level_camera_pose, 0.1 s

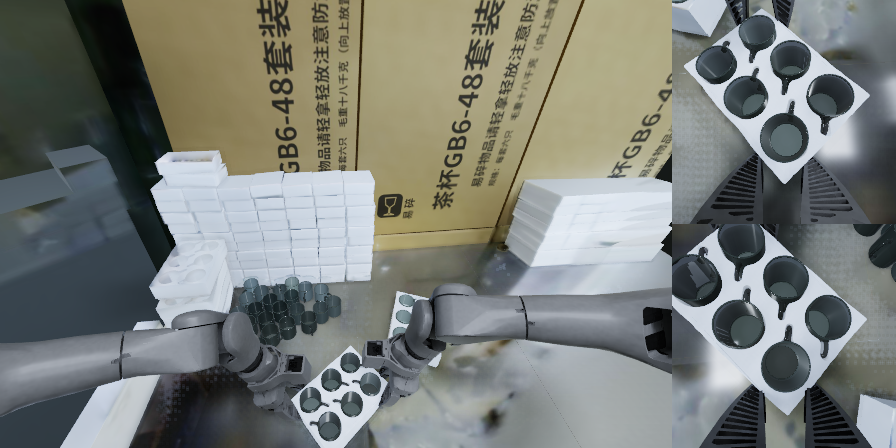R 117 741 350, -18 98 12, 10 -10 99, 53. L -95 744 321, 31 95 8, -3 9 -99, 54. Base. Camera 778, 0 55 84, 100 0 0
R529685338482598512510490599053 L476686330531595508497509401054 B500500500

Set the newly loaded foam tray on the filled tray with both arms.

R529683337481598512510490599051 L476684330531595508496509401051
